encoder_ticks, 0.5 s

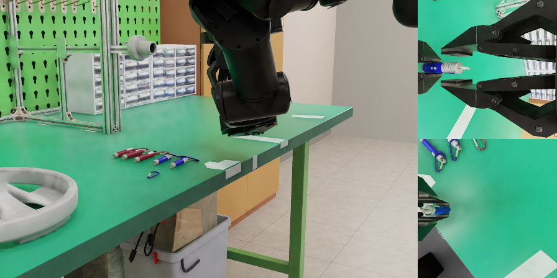R joints -69 -9 95 -89 -165 -31 -80, 408 69 118, 0 1 -100, -63 -77 0, 26. L joints -46 52 -109 -103 55 -20 28, 407 69 65, 72 -59 -37, -64 -77 0, 13. Camera -173 1087 297, 51 -83 -22, -85 -53 0
1268,1944,3127,1034,173,1695,1139,26,1523,2635,810,876,2677,1816,2370,13

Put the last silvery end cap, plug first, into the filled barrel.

1239,1881,3136,911,221,1703,1159,26,1523,2635,809,877,2678,1816,2371,0
